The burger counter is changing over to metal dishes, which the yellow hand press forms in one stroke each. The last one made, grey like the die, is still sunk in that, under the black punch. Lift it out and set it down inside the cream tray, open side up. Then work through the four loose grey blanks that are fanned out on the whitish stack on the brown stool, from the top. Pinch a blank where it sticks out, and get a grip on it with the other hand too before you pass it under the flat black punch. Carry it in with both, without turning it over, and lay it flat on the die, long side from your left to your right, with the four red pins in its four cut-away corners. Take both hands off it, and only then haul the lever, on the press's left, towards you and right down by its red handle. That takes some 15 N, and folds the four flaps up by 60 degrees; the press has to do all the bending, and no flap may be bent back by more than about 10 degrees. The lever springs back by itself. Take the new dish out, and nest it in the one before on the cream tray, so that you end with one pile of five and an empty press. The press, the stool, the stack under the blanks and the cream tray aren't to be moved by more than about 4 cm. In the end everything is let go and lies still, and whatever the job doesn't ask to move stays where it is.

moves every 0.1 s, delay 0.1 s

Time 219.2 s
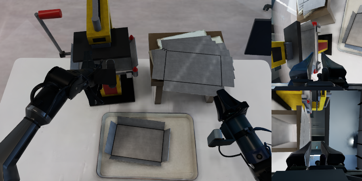C561 R559651332465501594501400501028 L473657353521578558506559419024

L504512515493499499500
L505518517491499499500
L504520513493499500500
L503519509495500500500
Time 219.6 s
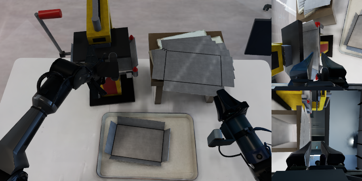C561 R559651332465501594501400501028 L475660359522581554507554416024

L501513504497500500476
L501507503499500500476
L501502501500500500490
hold
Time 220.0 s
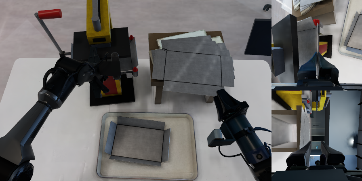C561 R559651332465501594501400501028 L476664360521583552508551414002

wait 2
L500496501
L499492501
L499482500
L500472500499501500499
L500467500
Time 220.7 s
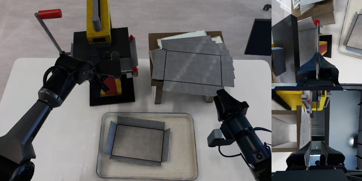C561 R559651332465501594501400501028 L476663360521584550507549413002

L499465500
L499472498
L500480497
L501487487
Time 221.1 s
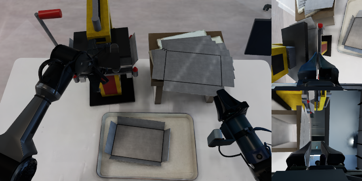C561 R559651332465501594501400501028 L476657360521585548507548412002

L503488477
L504488461
L506487450503500499499
L507488444503500499499
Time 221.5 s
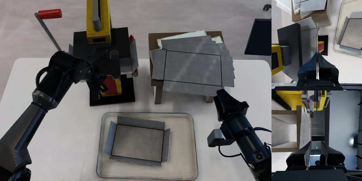C561 R559651332465501594501400501028 L476657352521586546507546411002

L506489442504500499498
L507491441504500499498
L507491441504500499498
L506492445504500499498
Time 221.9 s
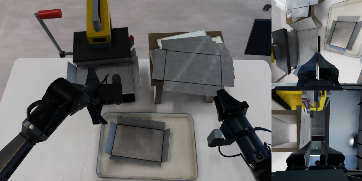C561 R559651332465501594501400501028 L478656332521586547508546412002

L505493449503501499498
L505500458503502499498
L506505466503503499498
L511518470503507499498
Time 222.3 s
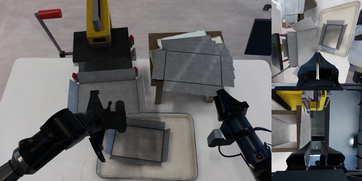C561 R559651332465501594501400501028 L481657315522586546506546411002

L518528472503510498498
L524536473503512498498
L528540475503513497498
L529542479502511497498
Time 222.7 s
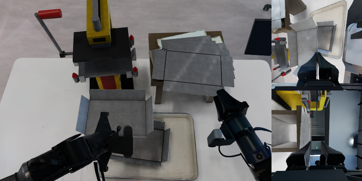C561 R559651332465501594501400501028 L485667306525587543497545411002

L530544484501510498498
L527541490500507499498
L524537494500506499498
L518533497501504499498
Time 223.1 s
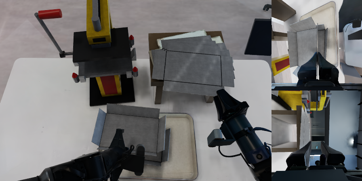C561 R559651332465501594501400501028 L494683298530587538488543411002

L514532499501503498498
L508526501
L505521501
L503510502
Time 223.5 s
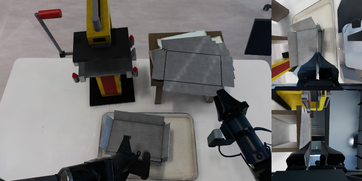C561 R559651332465501594501400501028 L498696297531588536486542410002

L502502502
L502498502
L501497502
L500497501
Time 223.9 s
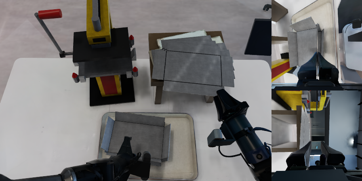C561 R559651332465501594501400501028 L498699297532588536487542410002

L500497501
L500497501
L501497501
L501498500
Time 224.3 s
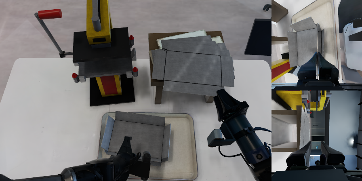C561 R559651332465501594501400501028 L498699298532587537486543411002

L501498500
L500498500
hold
hold
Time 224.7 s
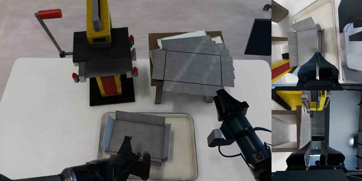C561 R559651332465501594501400501028 L498698298532587537486543411002

hold
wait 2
R500504501 L501503500
R499508502 L501505500
R498520504 L502512501499499501498
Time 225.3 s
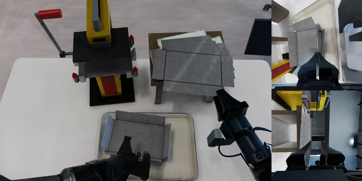C561 R559651332465501594501400501028 L499698298533587537486544411002

R499531505 L502519501
R499535505 L502525501498498501498
R499533505 L502527501498498501498
R500522507 L501523502
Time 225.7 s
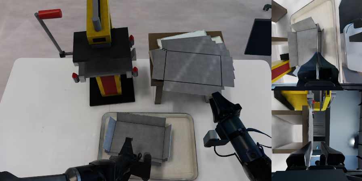C561 R558660334465502593501400502028 L499703298533587537486543411002

R501514509 L501519502
R503508514 L500512502499498501514
R504505518501501499500 L498508502499498501511
R504501518 L497506501499498502507
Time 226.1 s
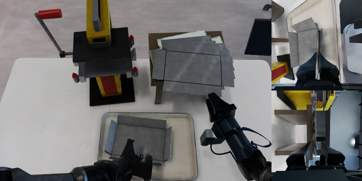C561 R558666338464502593501400502028 L501707298534587537487543411009

R503500515 L496507501499498502500
R501500508 L495503500499498502500
R501500504 L493498498499498502500
R501499501501500500473 L490487494
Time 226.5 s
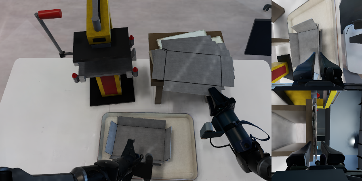C561 R559666342465501594501400502028 L501707298534587537487543411013

R501499501501500500473 L487476492
R501499500501500499486 L491474496499499498517
L496477503499500494517
R501494499 L504478511501503489509
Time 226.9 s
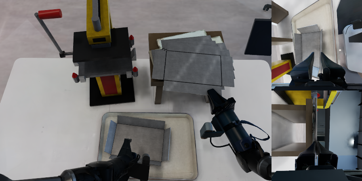C561 R559666342465501594500400501002 L499699296536586537487544411025

R501488499 L510476519504505484500
R501481496 L515473523508507481500
R501476493 L516473525512507481500
R500478489502500501499 L515473525515506483500
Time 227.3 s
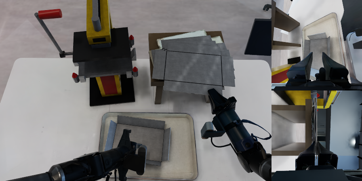C561 R559665342465503594500400503002 L503690303553575539489551415029

R498480487504499502499 L515473526518505485500
R489480489505498502499 L514474524520505487500
R489481492505498502499 L509483518516502493500
R484480495505498502499 L508485520517500494500
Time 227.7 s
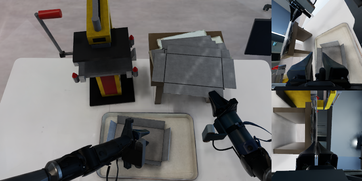C561 R558663339464506593499400506002 L510679310570555546494569428029

R479479500506499502499 L509485524519498495500
R473477504506499502499 L512481527524498495500
R478477506506499502499 L513478529527496497500
R485479507506500503499 L513475530528494499500
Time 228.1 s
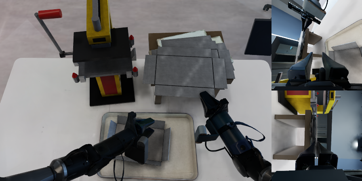C561 R550662338461506592498400506002 L514672318574536557499585448029

R492482505506501503499 L515473530529491501500
R497483503506501503499 L515472531530488502500
R499482502506501503499 L513475529527486503500
R499481502506500503499 L511478527524485504500
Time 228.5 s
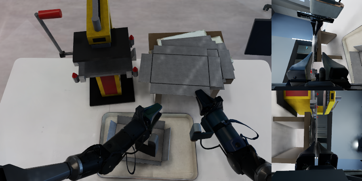C561 R548662340462506592499400506002 L520662327569513571503598480029

R499481502506500503499 L507486520517488504500
R499481502506500503499 L505493514511490503500
R499483501506500502499 L502500508505494502500
R499487500505500502499 L502504505501497501500
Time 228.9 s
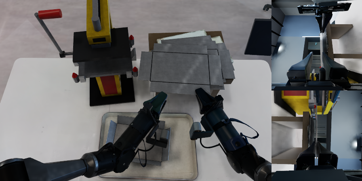C561 R548661340462505592499400505002 L522655332561499579501600501029

R500490499503500501499 L500506503
R500494499 L501507502
R500497499 L501507502
L501507502
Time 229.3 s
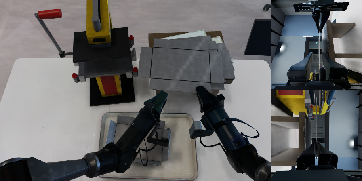C561 R548657340462500592501400501002 L523655333560497580501600503029

L500506502
L500503501
R500502500
R500502500
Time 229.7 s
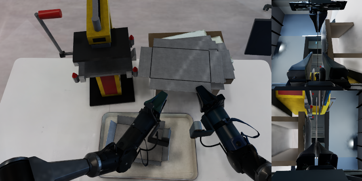C561 R547657340461500592501400500002 L523656333559498581500600502029

hold
hold
hold
hold
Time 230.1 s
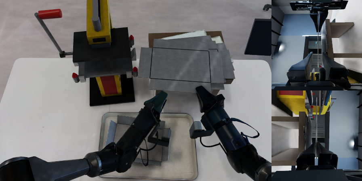C561 R547657340462501592500400501002 L523656333559498581500600502029

hold
L501501503
L501501506
L502501514
L502501521
L502501523
L502501521
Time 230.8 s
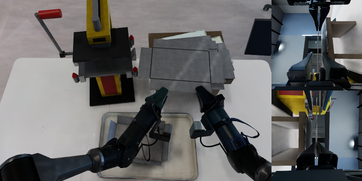C561 R547657340462501592500400501002 L523656338558498581501600501029

L502501514
L501501508
L501501503500501501470
L500501502500501501470
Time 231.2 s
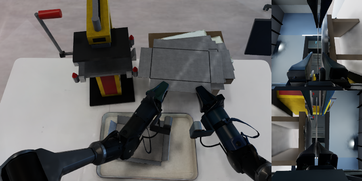C561 R547657340462501592500400501002 L524657342559498581501600501022

L500501501500501501485
hold
R498501500 L498500501
R496501500 L496500500
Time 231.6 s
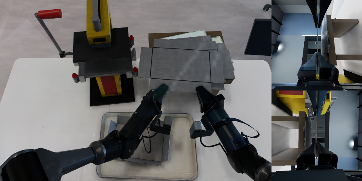C561 R548657340462501592500400501002 L524657342559499581501600500002

R487500499500499501499 L487500499501499501499
R477500499500497501499 L477500497
R462500498500495501499 L461500495501496501498
R451498498500494501499 L450499494501495501499
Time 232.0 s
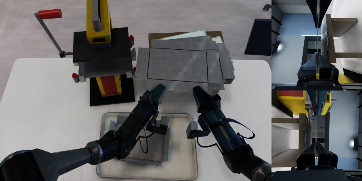C561 R544657340461501592500400501002 L520657342559500581501600500002

R441497497500494501499 L440498493501494501498
R435496496501493501499 L435498492502493501499
R432496496501493501499 L431498491502493501499
R431495496501493501499 L431498491502493501499
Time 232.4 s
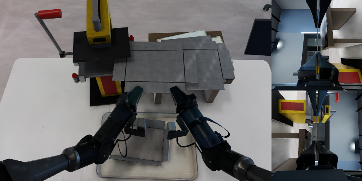C561 R528657340456502590500400502002 L505657341554500584501600499002

R432495496501493500499 L431498491502493501499
R432495496501493501499 L432498491502493501499
R439497500500494501499 L439500497501494501499
R445499505499494501499 L445501502501494501499
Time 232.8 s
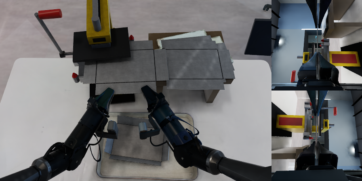C561 R503656340449500586500400500002 L480656339547499588501600501002

R457500514499495501499 L457503512500495501499
R466501520499496501499 L466503518500496501499
R477502528 L478503527
R486501534 L487503534
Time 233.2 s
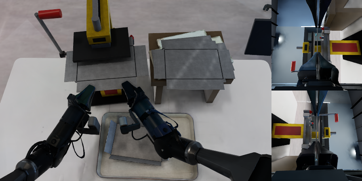C561 R490656345445500584500400500002 L466656343543499590501600501002

R492500532 L493502534
R494500528 L495501529
R495499519 L496500520
R496499513 L497500514
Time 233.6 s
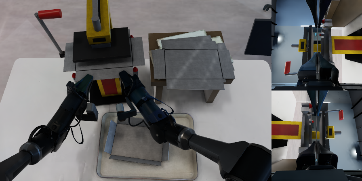C561 R488657356445501584500400501002 L464657354543500590501600500002

R497498507 L498500508
R498498503 L498499504
R498498501 L498499502
R498498501 L498499501
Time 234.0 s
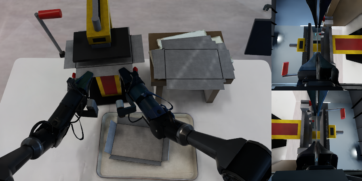C561 R487658358445501584500400501002 L464658356543500591501600500002

R498497500 L498499501
R498497500 L498498501
R498498500 L499498501
R499498500
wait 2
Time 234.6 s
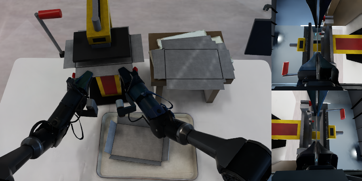C561 R487657359444501583499400500002 L464658357542499591501600500002

hold
R499500500 L499501500
R498502500 L498503500
R498505500 L498505500
R497507500 L497507500
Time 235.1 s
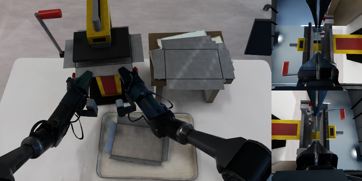C561 R487658359444501583499400500002 L464658357542499591501600501002

R497509499 L498510499
R497510499 L498511498
R498512498 L499514498
R499515498 L499516498
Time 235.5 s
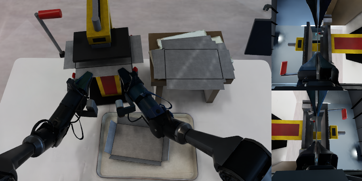C561 R487660359444501583500400501002 L463660357542498591501600501002

R499514498 L500515497
R499512498 L500513497
R500510498499499500527 L500511497499500501527
R500509498498499500527 L500510497498500501527
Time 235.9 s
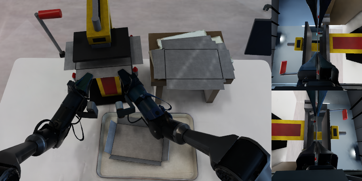C561 R486662360444499583501400499006 L463662357542496590501600504006

R500510498499500498518 L500510497497500500518
R500511498501500495500 L500508497496500498500
R501512493501500494500 L501507492496500498500
R502512488501500494500 L502506487497500498500
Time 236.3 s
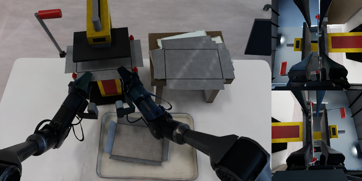C561 R486661359444497583505400500028 L463663357543497590498600504027

R506509477500500495500 L502500478
R511505469500500496500 L503491470500499499500
R526497471499501497500 L499473474501497500500
R538488476 L494461481501495501500
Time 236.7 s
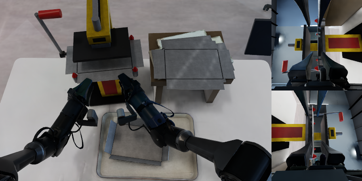C561 R487661353443498582503400500028 L463664352542498591499600502027

R551487482499501497500 L487447493499492501500
R558489486498501496500 L483437501498491501500
R560499490498500495500 L479433511495489500527
R558508492498499495500 L477434517492488500527
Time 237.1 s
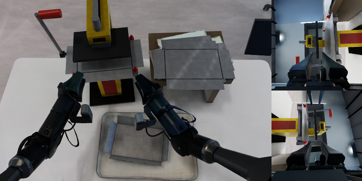C561 R503650345444493583506400496028 L459646349534498594496600503034

R561515493497499495500 L473439525488487499514
R566517493497499496500 L471443531485487498500
R570515493497501497500 L470449538483488497500
R570515493496502497500 L471458544482488496500
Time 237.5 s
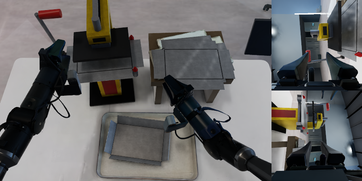C561 R525648342444493582505400495028 L451624359520508598496600492054

R570514492495504497500 L476472538484490496500
R571514492495506496500 L481481531487492497500
R565515493494507496500 L488491517492495499500
R558516494493508496500 L494497507495498499500
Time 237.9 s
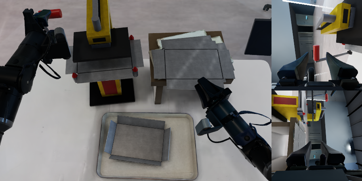C561 R549647339448493585504400495028 L444614372510523597500597477054

R542515496493506496500 L498499501497499499500
R530515497494505497500 L499498499
R517515499495503498500 L500497499
R509513500496503499500 L500498499
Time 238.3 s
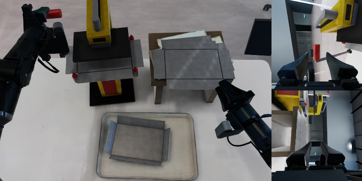C561 R561648338453497588502400497028 L442614374509526596500597474054

R505513501496502499500 L500498499
R505513501496503499500
R505514501496503499500
R505514502496503499500
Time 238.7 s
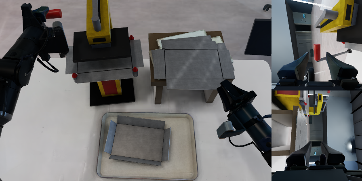C561 R562648337453497588502400497028 L442614373509526596501596474054

R505512502496502499500
R505509502497502499500
R504507502498502500500
R502506502
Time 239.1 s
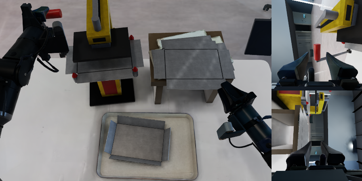C561 R563650337454499589501400499028 L442614373509526596501596474054

R501503501
hold
hold
hold
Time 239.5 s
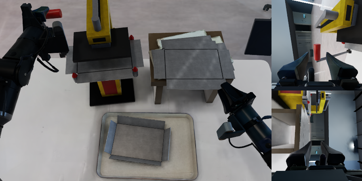C561 R563651337455500589501400500028 L442614373509526596501596474054

L500501505
L501502510
L501506521
L502508530
L502507528501500500464
